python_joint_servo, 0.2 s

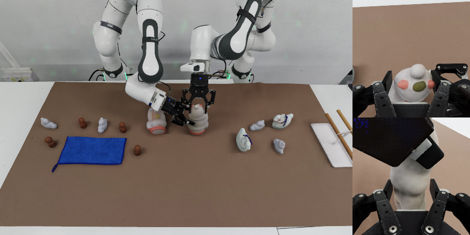R joints -72 -37 103 -130 133 117 -121, 486 66 128, 29 89 -35, 94 -32 -5, 64. L joints -17 -8 -28 -133 46 152 -72, 502 72 195, 64 -2 -77, -6 -100 -2, 65. Camera 1036 -40 875, -59 2 -80, 1 100 2
right.servo_j([-1.265, -0.646, 1.806, -2.266, 2.329, 2.040, -2.119])
right.gripper.move(0.064)
left.servo_j([-0.299, -0.140, -0.483, -2.313, 0.804, 2.652, -1.261])
left.gripper.move(0.065)

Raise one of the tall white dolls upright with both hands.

right.servo_j([-1.275, -0.691, 1.816, -2.270, 2.380, 2.019, -2.176])
right.gripper.move(0.024)
left.servo_j([-0.274, -0.125, -0.517, -2.324, 0.946, 2.687, -1.413])
left.gripper.move(0.026)
